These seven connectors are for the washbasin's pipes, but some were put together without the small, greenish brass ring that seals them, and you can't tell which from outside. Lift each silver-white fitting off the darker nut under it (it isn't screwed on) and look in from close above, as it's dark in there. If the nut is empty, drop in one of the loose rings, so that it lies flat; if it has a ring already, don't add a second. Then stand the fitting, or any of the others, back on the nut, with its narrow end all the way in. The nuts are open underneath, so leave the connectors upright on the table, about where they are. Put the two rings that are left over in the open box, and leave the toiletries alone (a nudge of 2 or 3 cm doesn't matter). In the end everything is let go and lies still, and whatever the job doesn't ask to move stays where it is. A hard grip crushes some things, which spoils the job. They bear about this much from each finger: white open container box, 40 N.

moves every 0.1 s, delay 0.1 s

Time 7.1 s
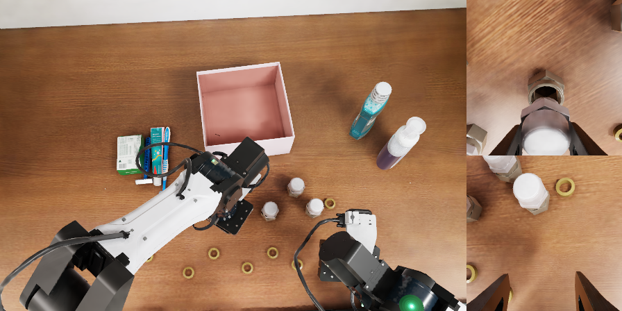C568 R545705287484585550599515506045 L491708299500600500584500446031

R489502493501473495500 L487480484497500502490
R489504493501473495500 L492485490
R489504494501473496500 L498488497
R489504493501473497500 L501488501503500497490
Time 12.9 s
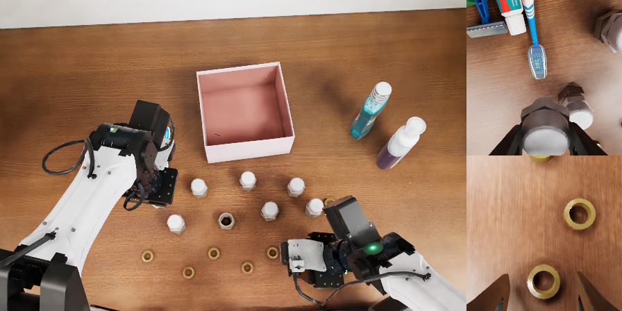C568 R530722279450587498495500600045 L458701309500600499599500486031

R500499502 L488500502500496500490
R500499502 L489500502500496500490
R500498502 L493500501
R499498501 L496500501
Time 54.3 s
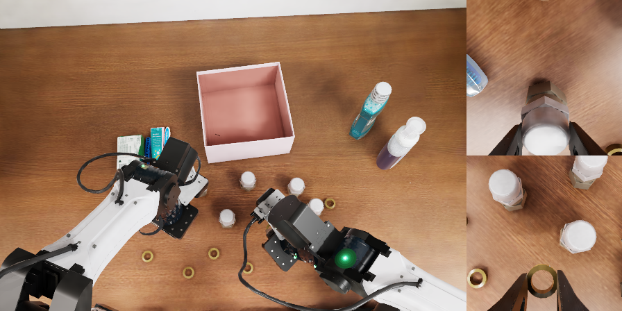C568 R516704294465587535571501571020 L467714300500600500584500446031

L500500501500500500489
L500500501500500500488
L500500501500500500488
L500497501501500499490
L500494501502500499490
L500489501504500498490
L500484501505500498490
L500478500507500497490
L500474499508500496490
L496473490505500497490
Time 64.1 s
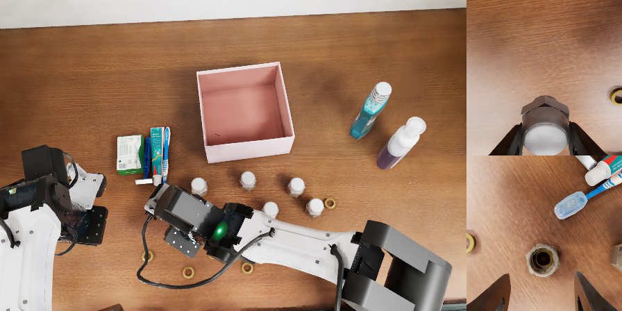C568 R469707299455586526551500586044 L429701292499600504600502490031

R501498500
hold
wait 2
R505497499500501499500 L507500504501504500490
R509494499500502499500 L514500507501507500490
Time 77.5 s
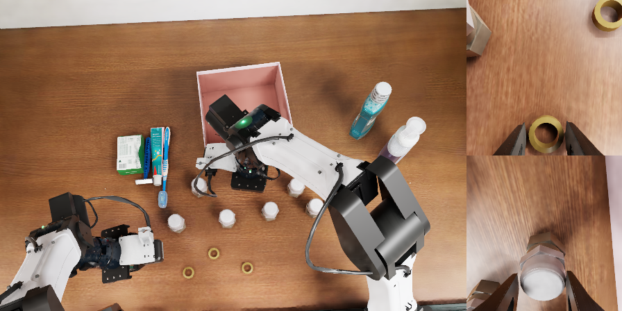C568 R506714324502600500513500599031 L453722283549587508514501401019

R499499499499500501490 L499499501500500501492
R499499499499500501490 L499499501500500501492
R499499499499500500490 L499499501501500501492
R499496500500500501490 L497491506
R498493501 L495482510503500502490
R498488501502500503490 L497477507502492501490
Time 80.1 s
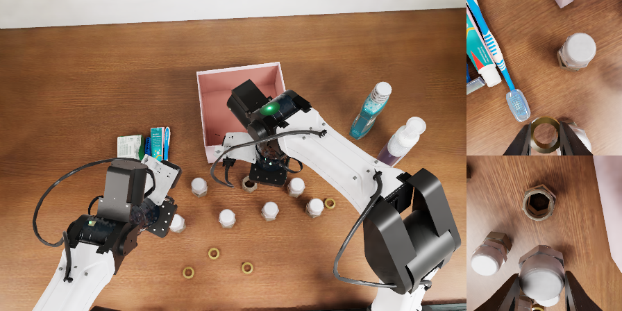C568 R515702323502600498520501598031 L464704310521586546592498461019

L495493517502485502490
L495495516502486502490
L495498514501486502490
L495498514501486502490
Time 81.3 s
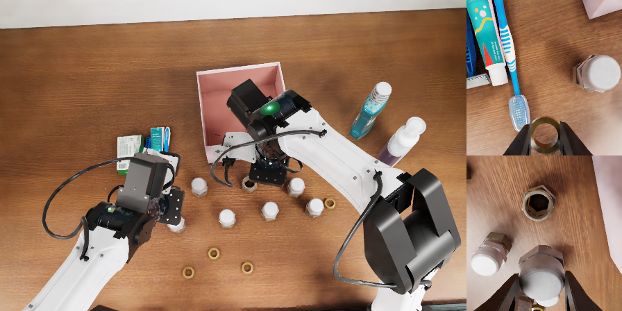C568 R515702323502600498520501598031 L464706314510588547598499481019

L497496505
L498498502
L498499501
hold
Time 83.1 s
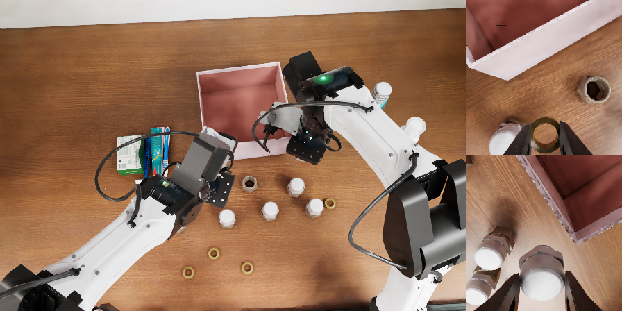C568 R537702335501600498545501589031 L492702323522585548591500459019

R518495504501506500490 L537504504500509500490
R513495502501504500490 L534510503500510500490
R507495500 L530514502500510500490
R504495499 L526516500499509500490
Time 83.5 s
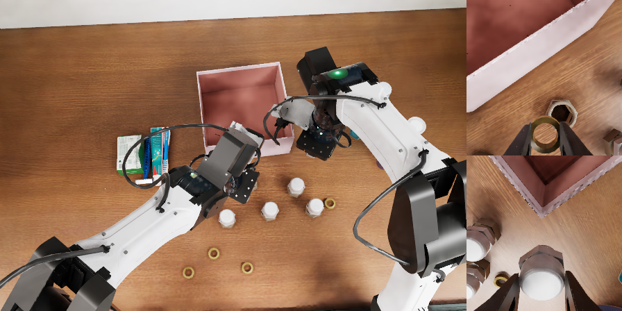C568 R540702336501600498549501587031 L504704326526584547587500451019

R503495499 L516518495498507501490
R503495499 L508516493498506501490
R503495499 L502515492497504501490
R503495499 L500517489496504502490
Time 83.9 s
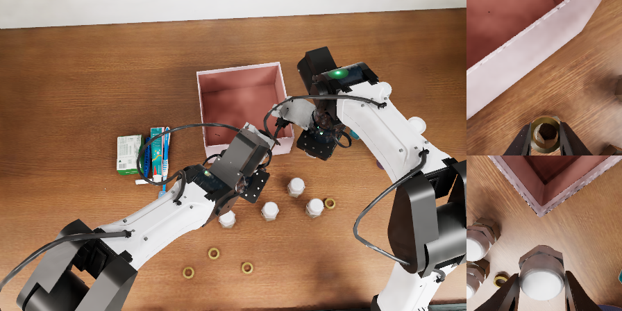C568 R540701336501600498549501587031 L507707327527584547586501449019

R503495499 L498519488496504502490
R502498499 L497521487496504502490
R501500498 L496522485495504503490
R501502498 L494525483494503503490
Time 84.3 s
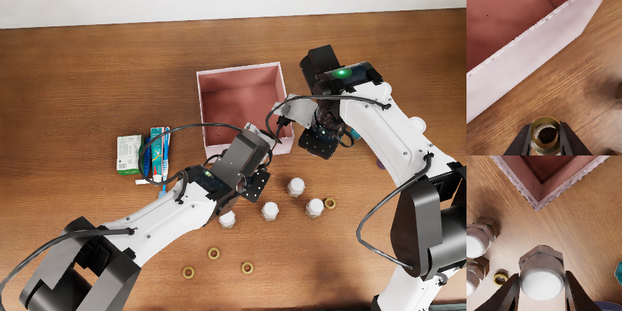C568 R541700336501600500550500587031 L507709327528584547585501448019

R501502498 L495523484494503503490
R501502498 L496520485495503503490
R501501499 L496517486495503502490
R501501499 L497515486496503502490
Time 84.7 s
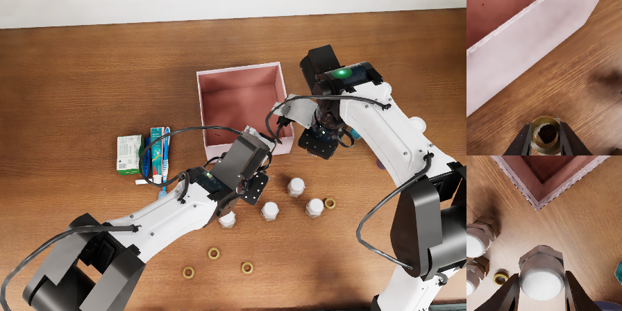C568 R541700336501600500550500587031 L507710326527585546585501448019

R501501499 L497515486496503502490
L496515486496503502490
L498512488496503501490
L500507493497502501490
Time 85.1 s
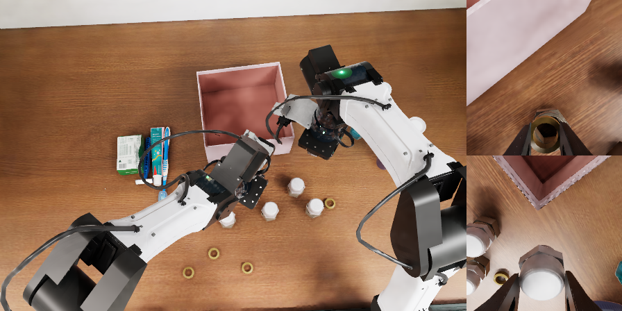C568 R541700336501600500550500587031 L506713324526586543585501447019

L501503497
L500501498
hold
hold
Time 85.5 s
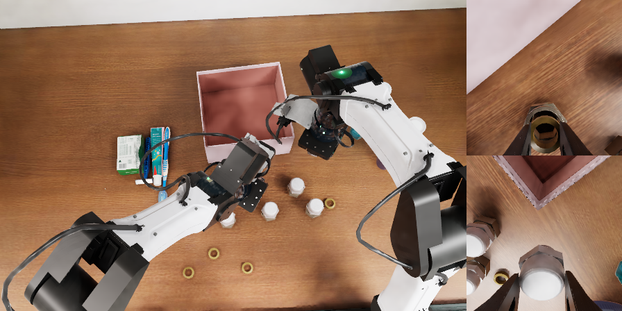C568 R541700336501600499550500587031 L506714323527587542584500446019

L499502500
L500504500
L500505500
L500506501
L500505501
L500505502
L500503501
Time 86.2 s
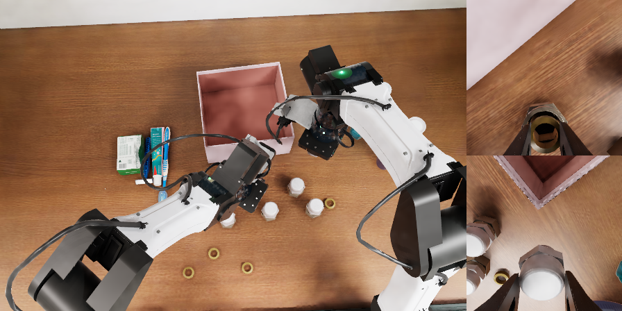C568 R541700336501600499550500587031 L506716323526587541584500446019

L500502501
hold
hold
hold
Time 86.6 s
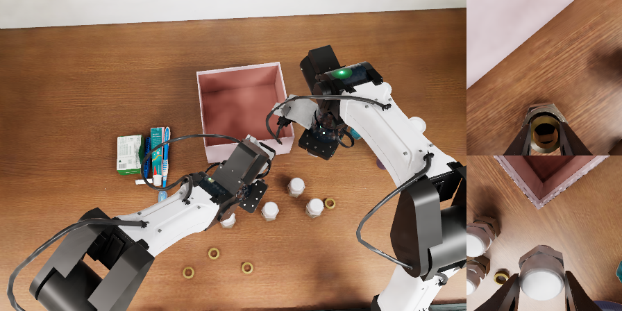C568 R541700336501600499550500587031 L506716323527587541584500446019

hold
hold
L500501500500500500525
L500500501500500500525
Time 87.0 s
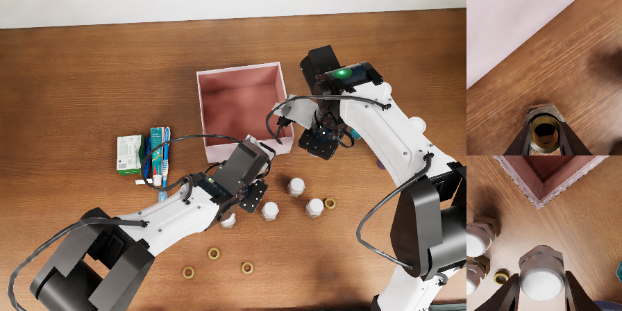C568 R541700336501600499550500587031 L506717323527587541584500446027

L499500500500500500516
hold
hold
hold
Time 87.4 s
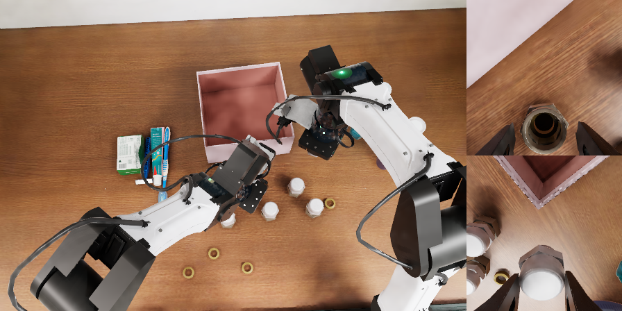C568 R541700336501600499550500587031 L506717323526587541584500445042

L500494501
L500489501501500499500
L496476496
L493463492502500498500
L497463496504500496500
L501472502505500496500
L500487501
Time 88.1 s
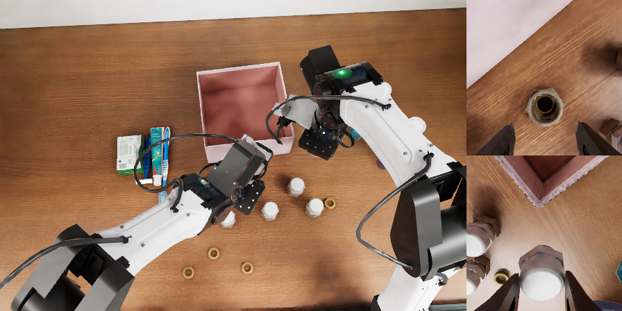C568 R541700336501600499550500587031 L505710321527586542584500445042

L499492500
L499492500
L500492500
L500492501
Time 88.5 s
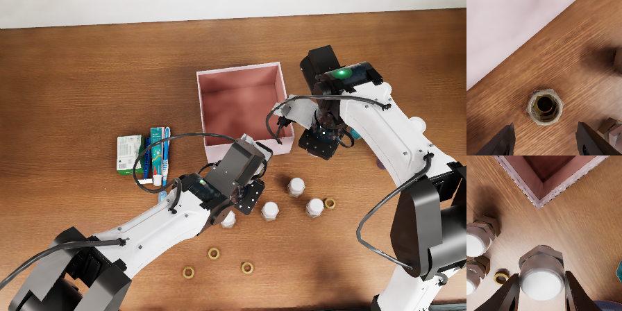C568 R541700336501600499550500587031 L504710320527587542584500445042

L501492502
L501495501
L501497501
L501498502
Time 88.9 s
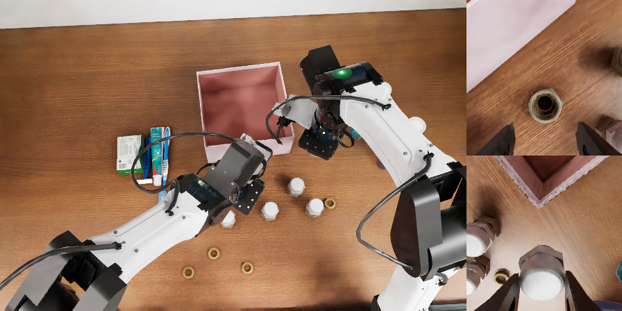C568 R541700336501600499550500587031 L504708320528586542584500445042

L501498502
L501498502
L501498501
L501498501
L501498502
L501498502
L501498502
L501498502
L501498501
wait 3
L497497497500503500500
L494494494500507500500
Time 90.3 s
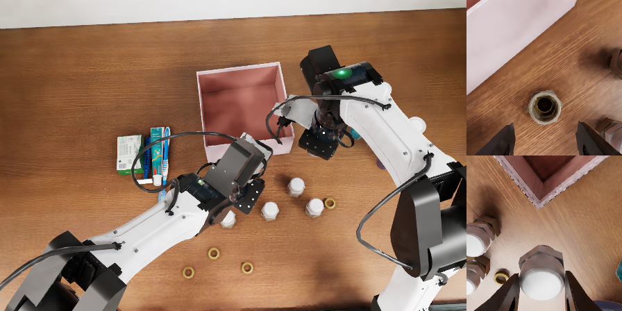C568 R541700336501600499550500587031 L504708321528586542583500445042

R492501498501498500490 L488495486501513501500
R484501496501495500490 L482500478500517501500
R473500493501492501490 L476509469499521503500
R464498492502489501490 L475515463497524504500
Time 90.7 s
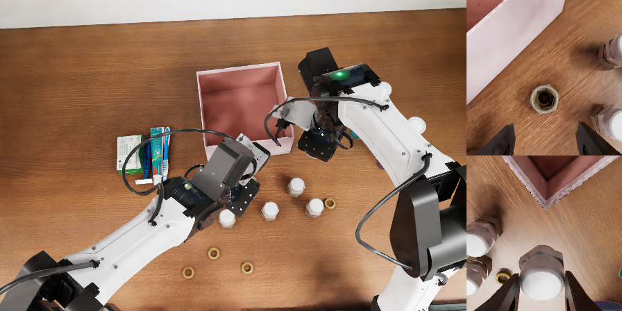C568 R539701334502600499547500588031 L501702317534584542576502434042

R458498490503487502490 L478515463497524504500
R456498489503486502490 L481513465498523503500
R460499490504487502490 L485513470498520502500
R460500488503487502490 L485513470498520502500
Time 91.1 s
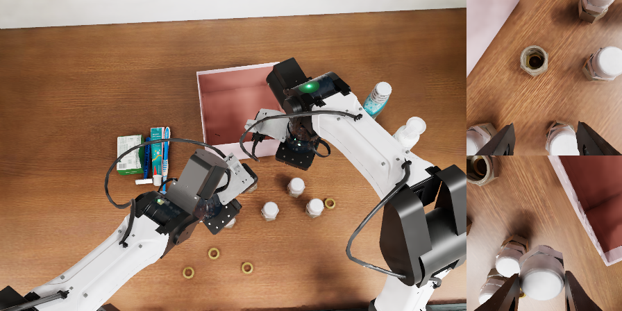C568 R526700330501600500534499594031 L495703308540585534560504420042

R459501486503487502490 L484514469498520503500
R461501485502487502490 L484514470498518502500
R462509485501488501490 L483513468498520502500
R464517485500488500490 L481513465498522502500
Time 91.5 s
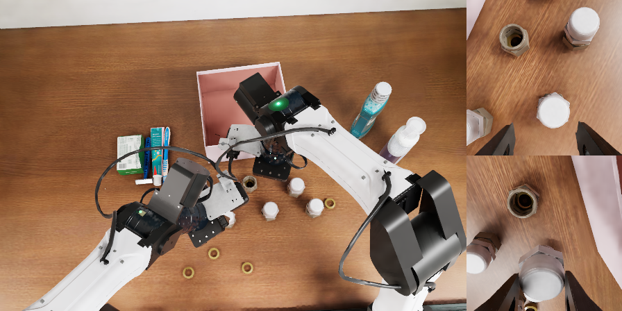C568 R514700325500600503520498598031 L490703301543586528546505411042

R473517489499491500490 L487513472498518501500
R484523493497495498490 L487512471499520500500
R491526498496498498490 L484513466498522501500
R494522500497499498490 L480514461498525501500
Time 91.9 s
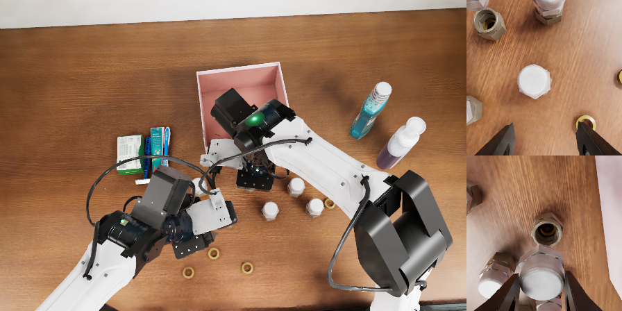C568 R508705322501600501514499599031 L484703293546587520530506405042

R495515499 L482512462499527500500
R495507500 L483516462499528499500
R495505501 L485518463500528499500
R495505501 L491516471500522498500
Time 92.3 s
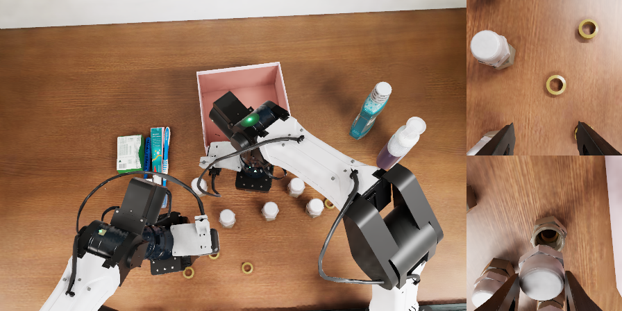C568 R508708322502600499514500599031 L478705284547588509507507400042

R495505501 L494519476500520498500
R496504501 L495522479499517498500
R496503500 L494525478497516498500
R496501500 L495522480496513498500
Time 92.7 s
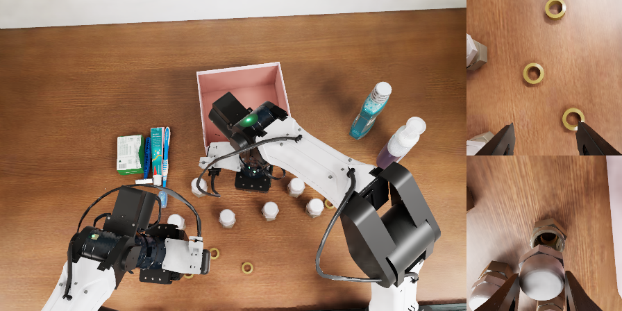C568 R508709322502600499514501599031 L475708280548588505491510401042

R497500500 L498521483495510498500
L500519485495508498500
L500519486495506498500
L500518488496504498500
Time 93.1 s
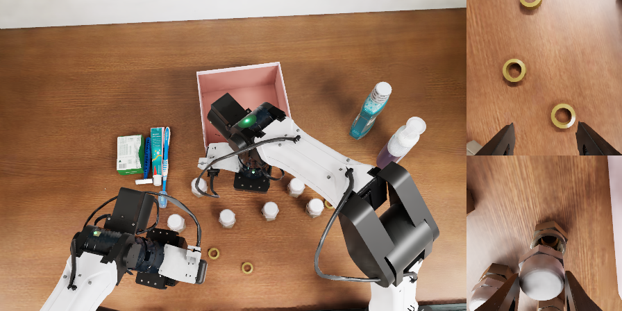C568 R508709322502600499513500599031 L474712278548588499480510402042

L500519489495504498500
L500519488495503498500
L500516487494502498500
L501512487494501498500
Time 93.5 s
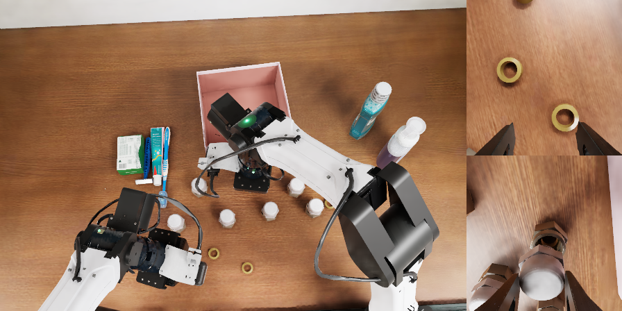C568 R508709322502600499513500599031 L474715278548588498477511403042

L501510488494501498500
L501509489495500498500
L501509489495500498500
L501509489495500498500
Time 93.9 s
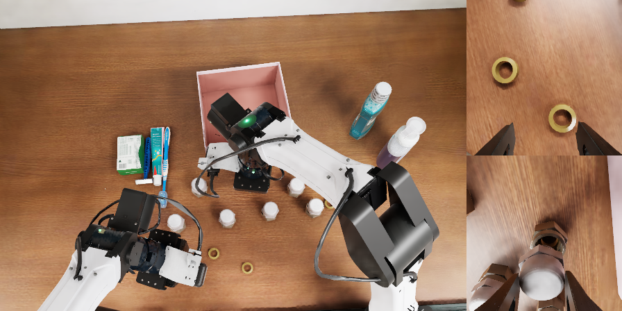C568 R508709322502600499513500599031 L474716278548588497476510403042

L501507490495500498500
L501504494497500498500
L501501498
hold
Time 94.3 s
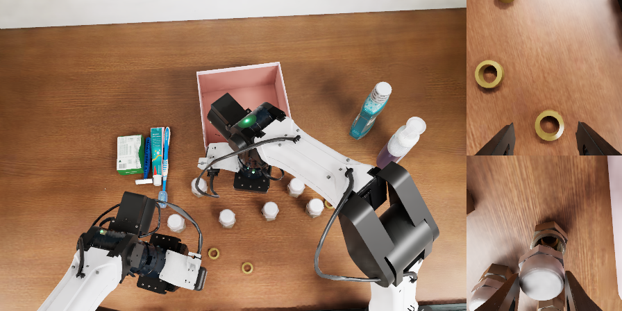C568 R507709322502600499513501599031 L474717275549587494477506403042

hold
hold
hold
R500501502 L499506499498500501500
R500502503 L498510499495499502500
